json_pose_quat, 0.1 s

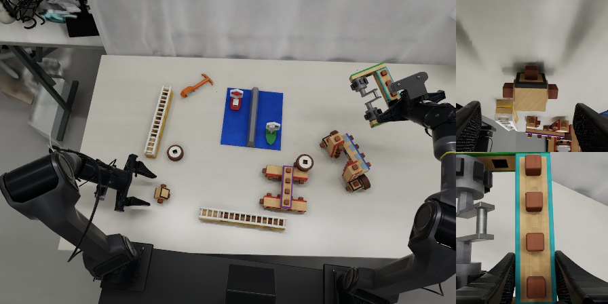R 479 -384 223, 69 3 -72, 37 -88 31, 31. L 199 280 58, -1 -71 -70, 100 -1 0, 78. Camera -38 35 950, 39 3 -92, 11 -99 2
{"right": {"position": [0.479, -0.384, 0.223], "rotation": [0.076, 0.898, 0.236, 0.364], "gripper": 0.031}, "left": {"position": [0.199, 0.280, 0.058], "rotation": [0.271, 0.656, 0.648, -0.275], "gripper": 0.078}}

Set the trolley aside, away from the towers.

{"right": {"position": [0.472, -0.405, 0.182], "rotation": [0.045, 0.922, 0.182, 0.339], "gripper": 0.000}, "left": {"rotation": [0.270, 0.656, 0.648, -0.275]}}
